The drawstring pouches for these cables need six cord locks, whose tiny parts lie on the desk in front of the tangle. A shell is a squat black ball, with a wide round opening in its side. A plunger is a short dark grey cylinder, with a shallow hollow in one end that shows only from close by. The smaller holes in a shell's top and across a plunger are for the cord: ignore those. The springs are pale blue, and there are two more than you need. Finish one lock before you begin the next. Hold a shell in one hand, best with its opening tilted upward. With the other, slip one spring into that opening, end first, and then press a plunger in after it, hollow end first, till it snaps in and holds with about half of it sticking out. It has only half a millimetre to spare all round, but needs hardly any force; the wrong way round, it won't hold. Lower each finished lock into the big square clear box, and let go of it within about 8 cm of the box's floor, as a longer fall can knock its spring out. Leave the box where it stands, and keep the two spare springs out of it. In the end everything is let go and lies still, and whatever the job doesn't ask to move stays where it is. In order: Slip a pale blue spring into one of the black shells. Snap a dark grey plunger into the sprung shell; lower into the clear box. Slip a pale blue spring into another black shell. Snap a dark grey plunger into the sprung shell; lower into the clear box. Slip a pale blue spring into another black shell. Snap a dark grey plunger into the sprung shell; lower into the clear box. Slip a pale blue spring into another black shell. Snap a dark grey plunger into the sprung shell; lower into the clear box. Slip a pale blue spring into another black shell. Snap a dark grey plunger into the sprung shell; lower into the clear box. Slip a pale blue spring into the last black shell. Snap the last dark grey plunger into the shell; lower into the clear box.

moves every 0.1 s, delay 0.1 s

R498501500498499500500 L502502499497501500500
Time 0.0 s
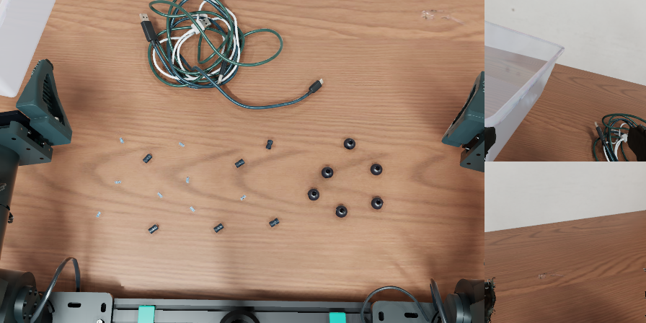C571 R571621312524507597597504476093 L435616311504511599597475499093

R495503499495497501500 L504503499495502500500
R488506498488494502500 L509505497489505501500
R481502497484490503500 L515503495484508501500
R471498496479486504494 L523501493478512502494
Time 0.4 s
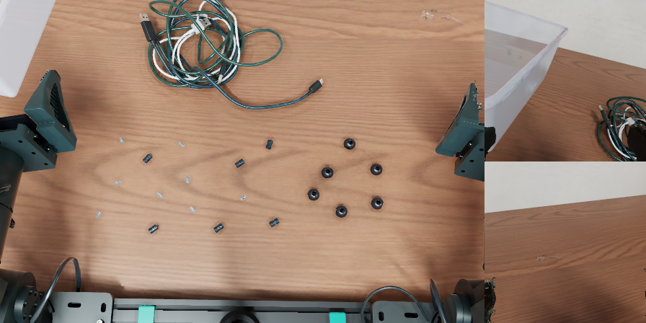C571 R570627310521520596598501478093 L436621310505523597597477500093

R465499495474484506494 L528501492474514502494
R460503495469483506489 L531504491470515503489
R459504495467484506489 L532507490468516504489
R457506494466485505489 L533508490467516505489
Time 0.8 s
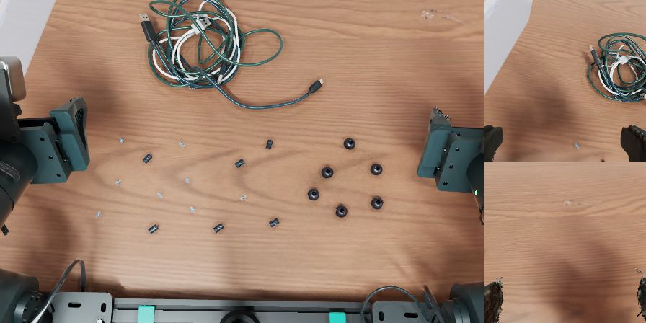C571 R559632307504555583600500495081 L443627306515559579598482494080

R457507494466486504489 L533509490467515506489
R458509495466488502489 L533510491468514506489
R459510495466490500489 L532511492469513507489
R461511496469492499489 L529512493472511507489
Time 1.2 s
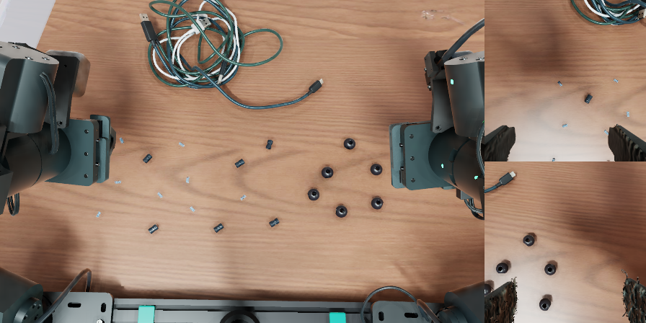C571 R547639302493587549599501512064 L452633302517589542598489484063

R463511497473493498489 L527512495475510507489
R467512497477495498489 L524512496479508506489
R470512498480496498489 L523512497483507505490
R476513499485498498494 L519513498487505504494
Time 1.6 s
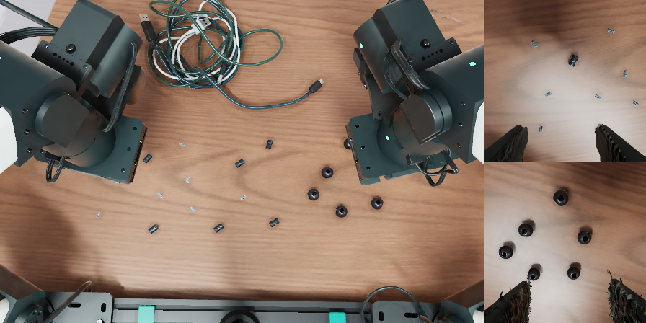C571 R537646299496599514598501521047 L459641299507599510597495476046

R480514500488499499500 L515513499489503503500
R486510502493500500500 L511509501494502501500
R490506503496500501500 L509505502
R491500505 L507500503
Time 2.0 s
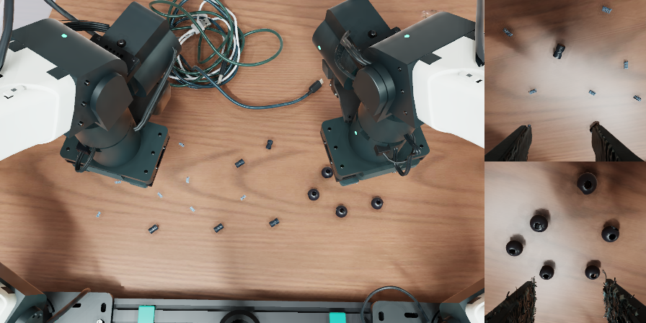C571 R533651297499600500597501523043 L463647298502600497596498472043

R492498505 L506499503
R492497506 L506499503
R493496506 L505499503
R493496506 L505499503
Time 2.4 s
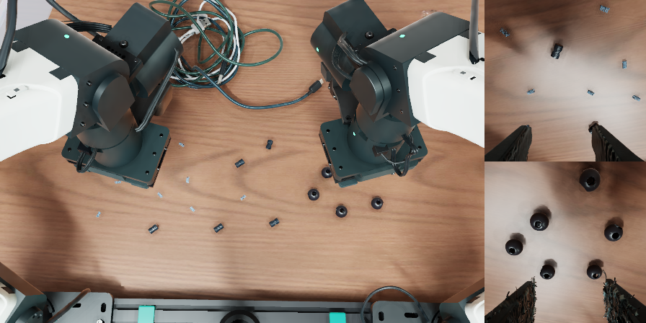C571 R533652297500600498597501523043 L463647298502600497596497472042

R493496506 L504498503
R494497504 L504498503
R497499502 L503498503
L502498503
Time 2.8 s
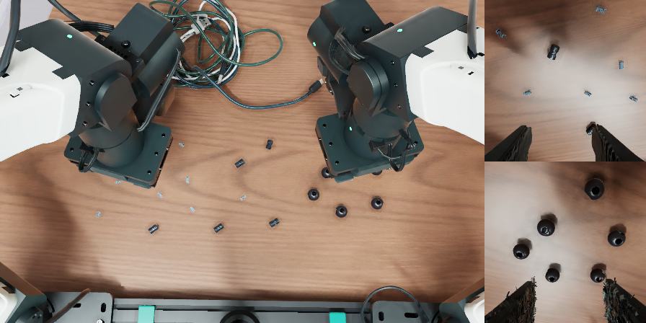C571 R531651298498600499597502523043 L464647298503600496596497472042

L501498502
L501499501
hold
hold
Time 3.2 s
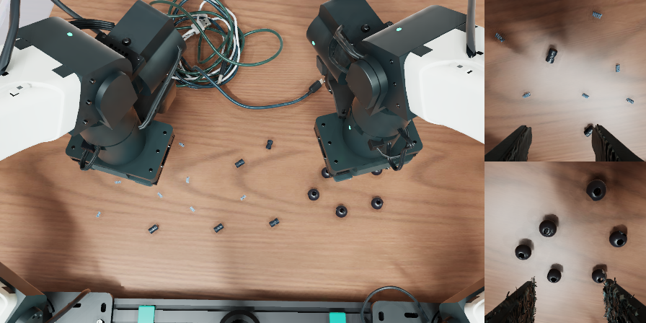C571 R531651298498600499597502523043 L464646299503600497596496472042

hold
R499500500501497500494 L499501500500503501494
R499501499501494500494 L498502500500506501494
R497502498501485500495 L495505500500516501489
R497503498501477500500 L492507500500525501489
R495505497501466500500 L487512498499537501494
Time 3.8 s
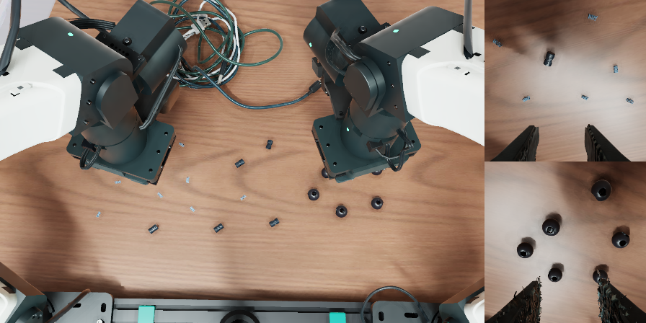C571 R530651298498600499596503529036 L465647299504600498594496465030

R495507496501458500500 L482517495498545502500
R495509494500451499500 L479520492497548503500
R496510492500448498500 L479521491497549503500
R496512491500446498500 L481520491497544503500
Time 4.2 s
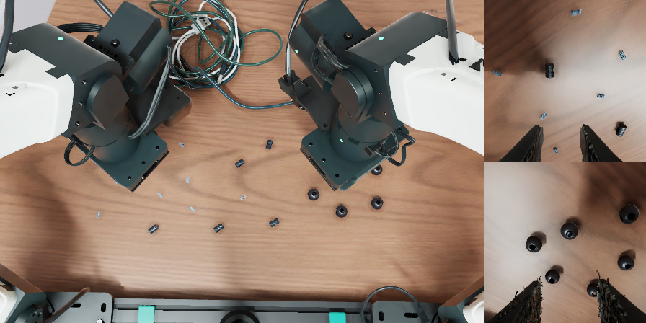C571 R527652298496600499578503562036 L462650300504600498573496432027

R497513491500445498500 L482520490497541503500
R500515489499445497500 L485520489496534503500
R501516488499445496500 L485519489496529503500
R502516489499448496500 L487518489496521503500
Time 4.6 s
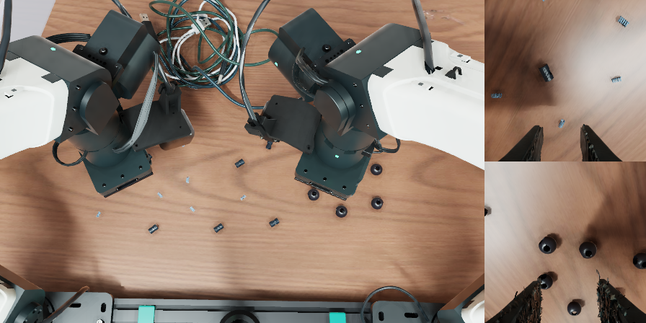C571 R524654298496600499537503593036 L459654300502600498544497410027

R502516490500452496500 L489516490497514502500
R504516490499458496500 L490513490497509502500
R505516490499462496500 L490510490496505502500
R507516491499469496500 L491508490496503502500
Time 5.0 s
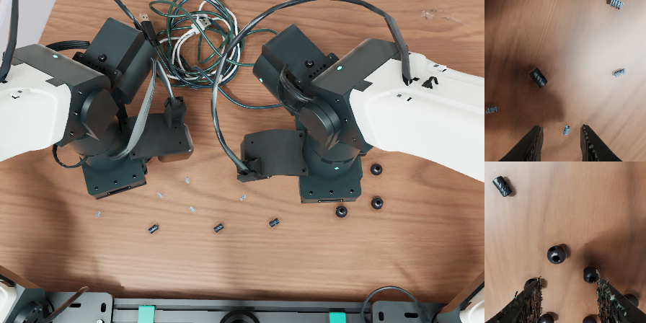C571 R521657297496600498494502600036 L458657300501600497531497405027

R507515492499473496500 L491507490497502502500
R508514492499480496500 L492506491497501502500
R508514493499486496500 L492506491497501502500
R509512493499491496500 L493504493
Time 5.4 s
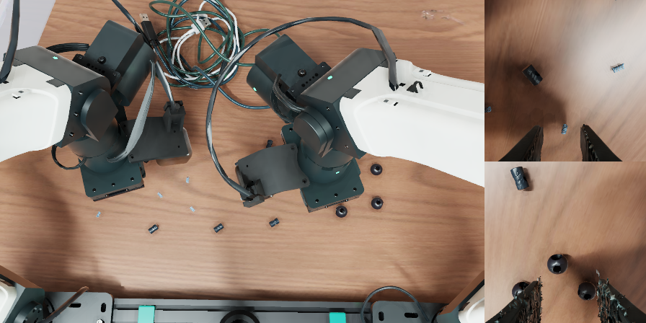C571 R520659297497600497471502596036 L457658299500600496530496405027

R510510493499494496500 L495503495
R510508493499495497500 L497502497
R510507494500496497500 L498501498
R510507494500497497500 L499500499
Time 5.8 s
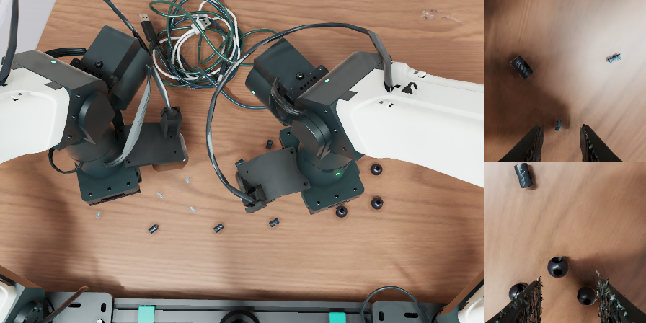C571 R520660297498600497467502594036 L456659298500600495529495404027

R509507494500497497500
R507504496500498498500
R503501499
R502500500
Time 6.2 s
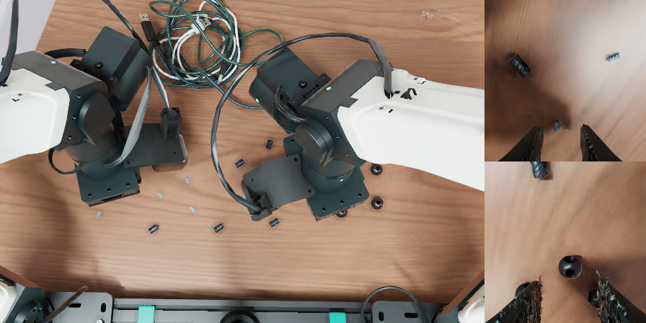C571 R522662295500600496465504594036 L456659298500600494529495404027

hold
hold
hold
hold
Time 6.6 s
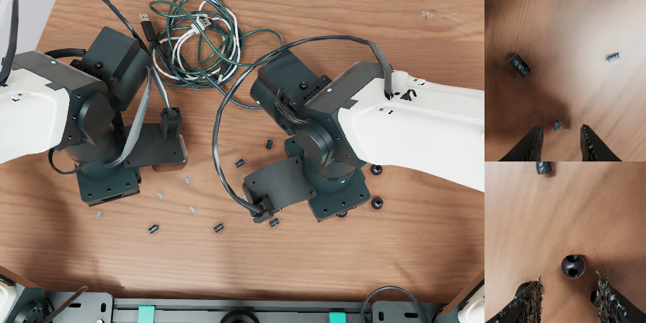C571 R522662295501600496464504593036 L456659298500600494529495404027

R500503502500502500500 L500502501500504500494
R501508503 L499505501500509500494
R501508501 L499505501500509500500
R504510499498503499500 L498507500500510500500
R505512499498504498500 L498508500500510500500
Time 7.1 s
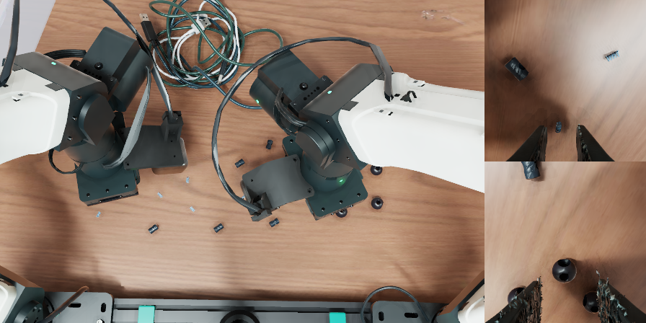C571 R521663296499600498464501593036 L456659298500600495523495403021

R505514500498505498500 L497508500499511500500
R505513499498504498500 L498508500499508500500
R505512499497504498500 L499508500499505500500
R505512498497504498500 L499509500500503500500
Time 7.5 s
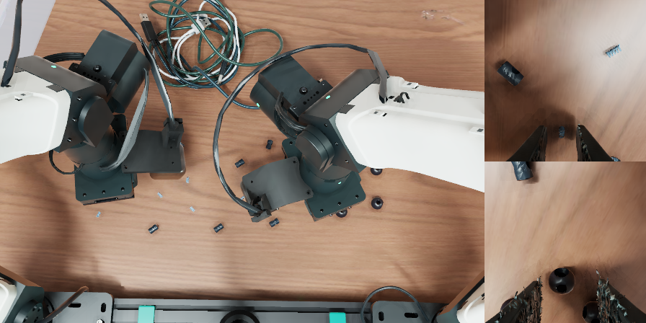C571 R521666296498600499465501594036 L455661298499600495516495401021

R505512499497504498500 L499510499
R505510498498504498500 L499507499
R505507498498503498500 L499505499
R505506498498503498500 L499504499
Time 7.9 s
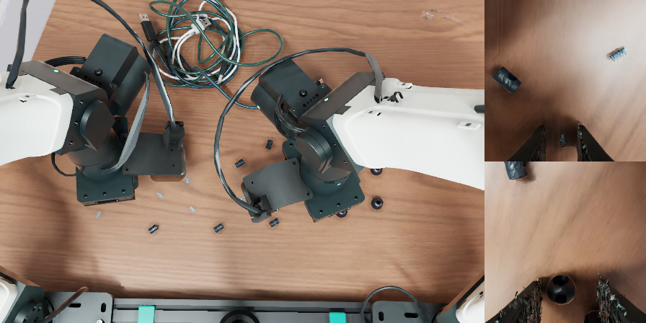C571 R521667297499600499465501594036 L455663298499600496515496401021

R504505498498503498500 L499504499
R504505498498503498500 L499504499
R504505498498503498500 L499504499
R504505498498503498500 L499504499
R504505498498503498500 L499504499
R504505498498503498500 L499504499
R504505498498503498500 L499504499
R504505498498503498500 L499504499
R504505498498503498500 L499504499
R504505498498503498500 L499504499
R503503498498501499494 L501502499499499500494
R502501498499499499494 L502500500500496499494
R502501498499500499489 L502501500500496499491
R502501499499500499489 L502501500500497499492
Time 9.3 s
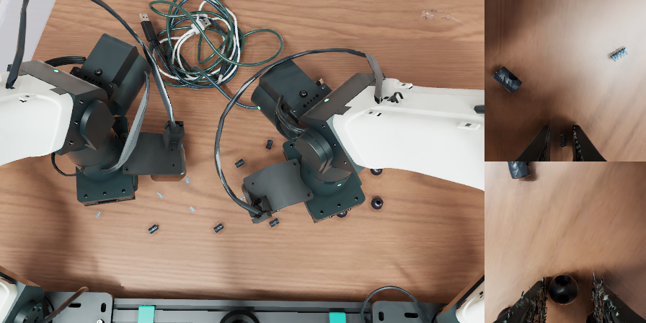C571 R521668296499600498465501594028 L455663298499600496515496401013

R502501499499500499489 L502501500499498499494
R502501499499500499489 L502501500499499499495
R501501499499500499491 L502501500
R501501499499500499492 L502500500
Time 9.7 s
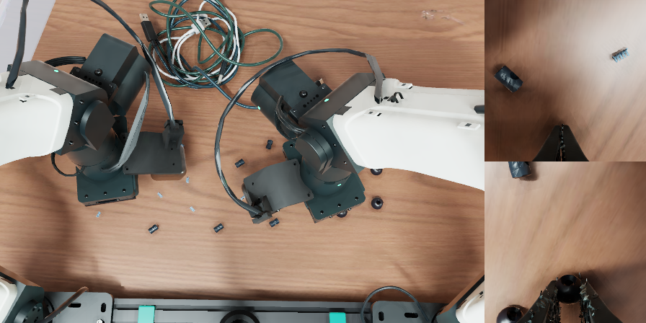C571 R521668296499600498465501594014 L455663298499600496516496401002

R500496500499502501495 L503496502500498498500
R498491503500503502495 L505491503500498497500
R493482508501510508504 L511480509503493491504
R488474514502517514500 L517469516506488485500
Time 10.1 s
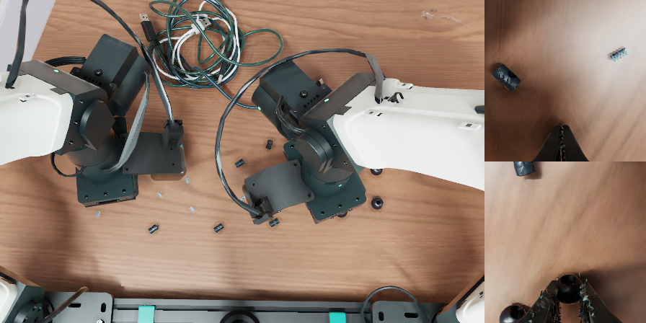C571 R522667296499600498466502594014 L455662297500600494518495402002

R482467520502526523500 L526459526511481475500
R478465521501531530500 L532454528512477468500
R476465521498534535500 L535453525510476462500
R475467518496535538500 L538452525509476458500
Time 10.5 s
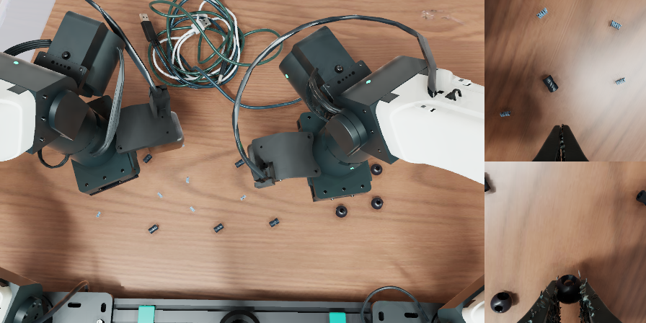C571 R520658303480598507489491599014 L459653303521598505536497407002

R478471511490533540500 L538452520506479455500
R479471509488532542500 L537454513501482453500
R479469510485528545500 L537454508497487451500
R479466509483525547500 L538452507495492449500
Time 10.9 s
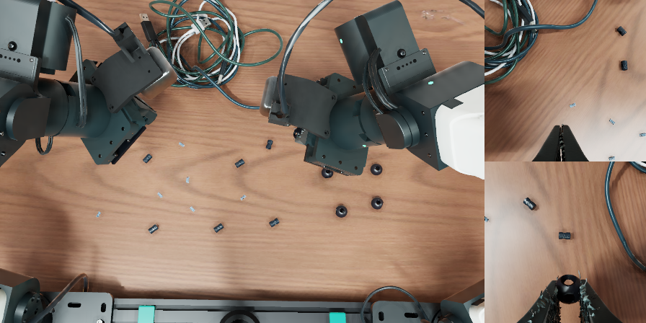C571 R515650311448582521527492596014 L468639312557578526555488417002

R479464508481520548500 L537450503493498449500
R480462506479516549500 L536451499490504451500
R482462503477509547500 L533456495488510457500
R484466499475503545500 L530464492485514464500
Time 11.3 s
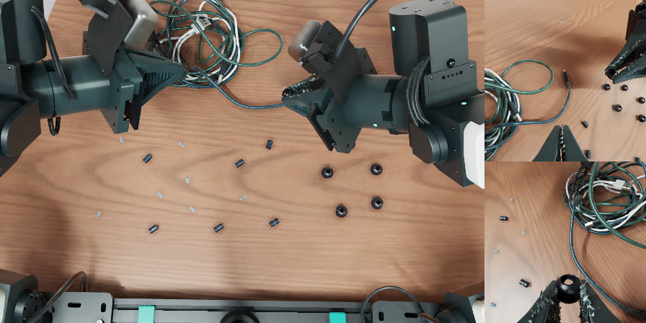C571 R509639319421550534546513588014 L477624319586540532546466418002

R486474495473497539500 L526472489484516472500
R488479491472493533500 L524476489484517477500
R489483489474490526500 L522481489486517483500
R490486489476488521500 L522483489487516487500
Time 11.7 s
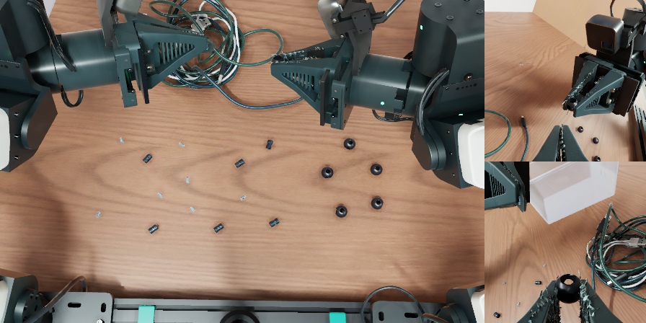C571 R504628322407518531536537585014 L484615321597514519524450417002

R491492488478487516500 L521484491491514491500
R491494488481487512500 L520483494494512493500
R488498482484486508500 L517487496497509495500
R484501478488486505500 L514490497498507497500
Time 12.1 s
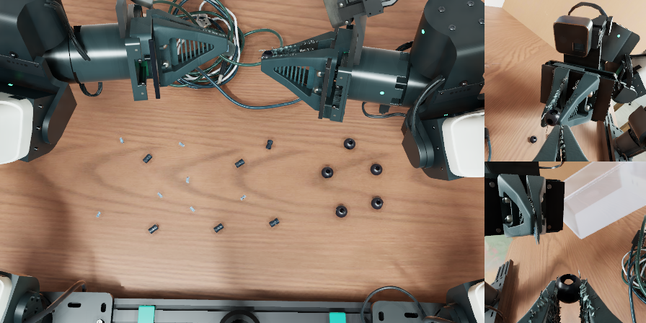C571 R501624320402505520520553583014 L489613320600505507509441420002

R480499478491486503500 L510492498500505498500
R478498480493488501500 L507491499502504498500
R484495489495491501500 L506491500503503499500
R489492497497494501500 L506492500503503499500
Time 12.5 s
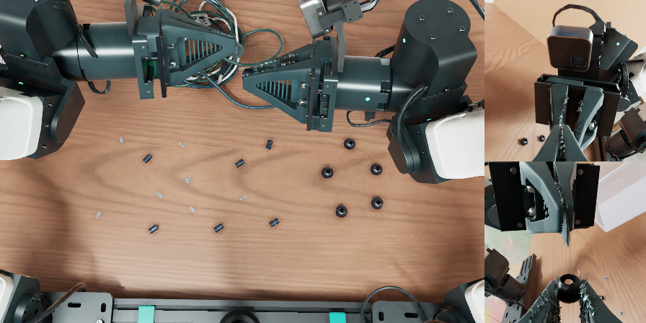C571 R495624314400503509509559581014 L490613319600504504506438422002

R494491502498497501500 L505491500503503499500
R495493502499497501500 L505491500503502499500
R495493501500497501500 L504493499503502499500
R495493501 L502496499
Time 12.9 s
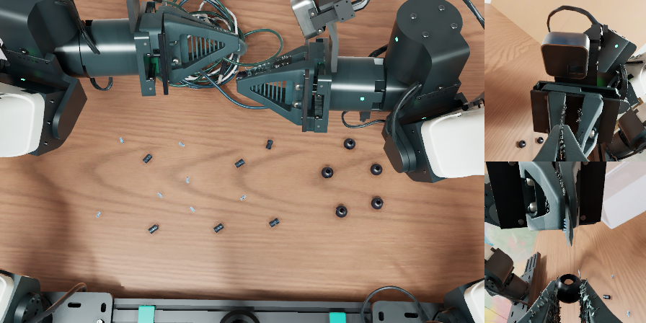C571 R494624313400503507508560579014 L491612319600503503504439421002

R496493501 L501497500
R496493502
R497495501
R498497500
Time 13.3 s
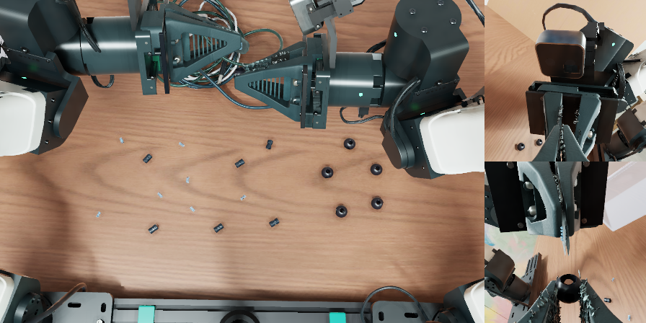C571 R493622314400503506506560580014 L492611319600503502503440420002

hold
hold
hold
hold
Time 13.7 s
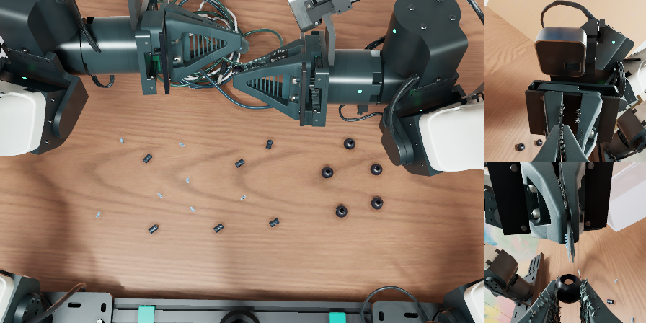C571 R493622314400502504505560580014 L492611319600503502503440420002

hold
L498502498
L497504496
L498507494
L498510493
L498512493497500501500
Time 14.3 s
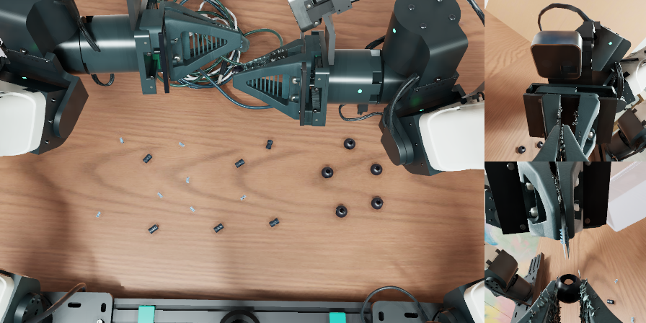C571 R493622314400502504505560580014 L492610319600502502502443418002

L498512494496500502500
L498511495496499501500
L499510495497500501500
L499509495
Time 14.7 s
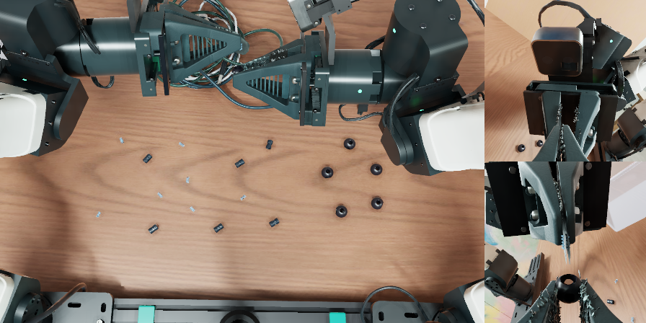C571 R493622314400502504505560580014 L492610319600502502503442419002

L498510495497499501500
L498509496
L499505498
hold
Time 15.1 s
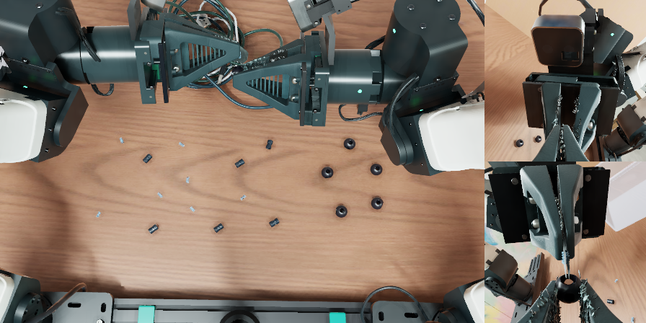C571 R493622314400502504505560580014 L491612317600503502503440420002

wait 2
L500502500
L499504499
L500504499
L500504500
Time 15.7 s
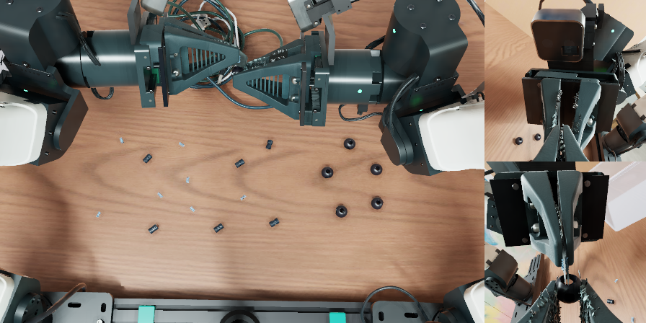C571 R493622314400502504505560580014 L491613317600503502503440420002

L500503500
L500503500
L500503499
L500503499
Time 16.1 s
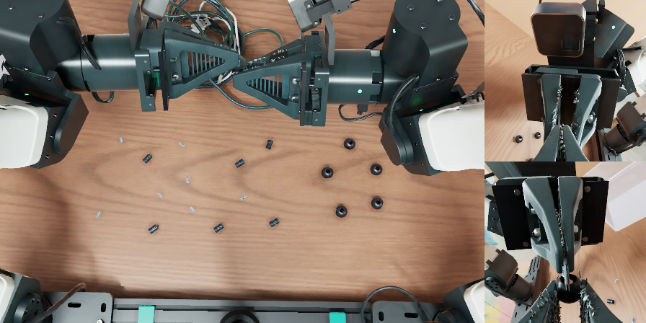C571 R493622314400502504505560580014 L491614316600503501503440420002

L500503500
L500501502
L500501502
L500501502
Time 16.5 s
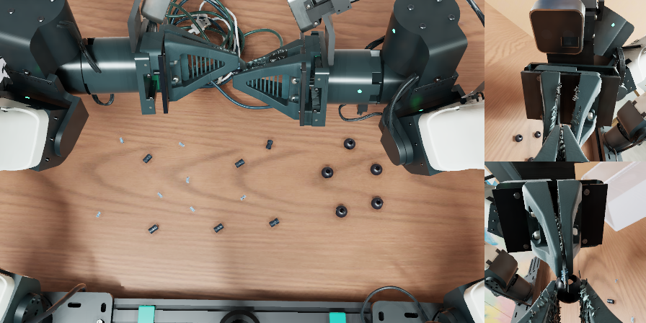C571 R493622314400502504505560580014 L491615316600503501503440420002

hold
hold
hold
hold
hold
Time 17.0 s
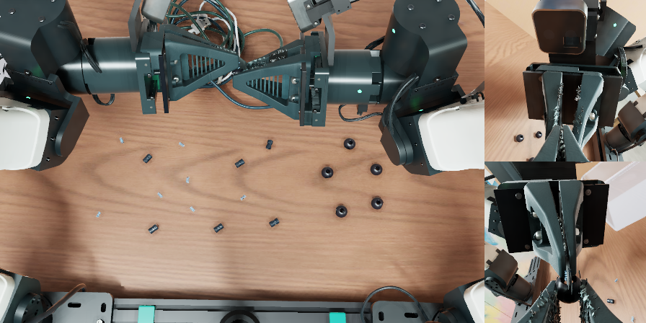C571 R493622314400502504505560580014 L491615316600503502503440420002

hold
hold
L500499500500500500517
L500499500500500500517
L500499500500500500510
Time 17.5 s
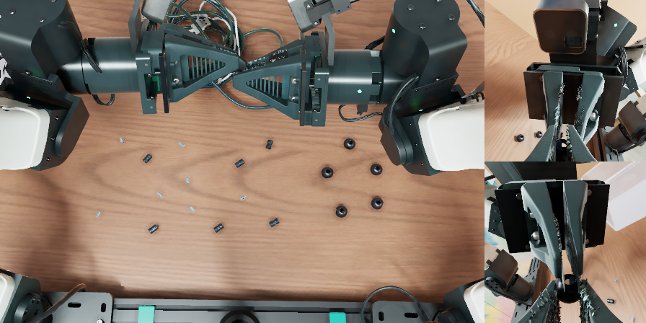C571 R493622314400502504505560580014 L491615316600503502503440420013

hold
hold
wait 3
L500497502
L500495504
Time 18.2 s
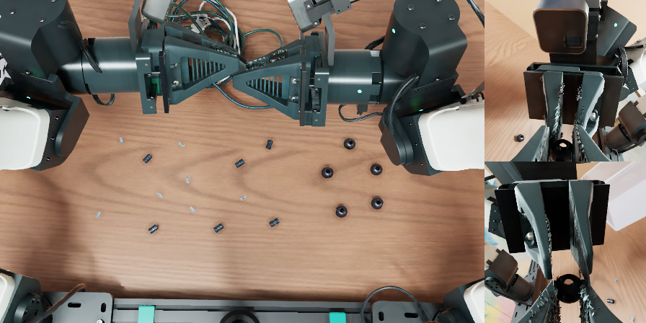C571 R493622314400502504505560580014 L491615316600503502503440420018

L495492505
L491487506
L482483506503501500500
L473480506505501499500
